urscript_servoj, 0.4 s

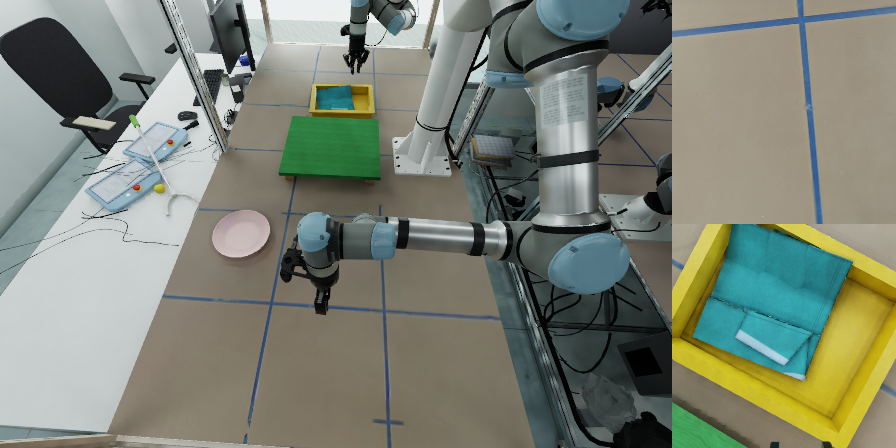R joints 41 -80 137 -110 117 119, 338 -324 257, 0 0 -100, -87 -50 0, 31. L joints -89 -79 -102 -86 -134 7, 401 834 224, -5 4 -100, -12 -99 -3, 88. Camera 367 1124 995, 2 -57 -82, -100 -5 1
servoj([0.7100, -1.4024, 2.3870, -1.9112, 2.0334, 2.0773]) # right
rq_move(163) # right
servoj([-1.5504, -1.3765, -1.7851, -1.4934, -2.3400, 0.1247]) # left
rq_move(0) # left

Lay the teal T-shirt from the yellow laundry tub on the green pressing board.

servoj([0.6772, -1.4717, 2.2846, -1.7281, 2.0129, 2.3431]) # right
rq_move(162) # right
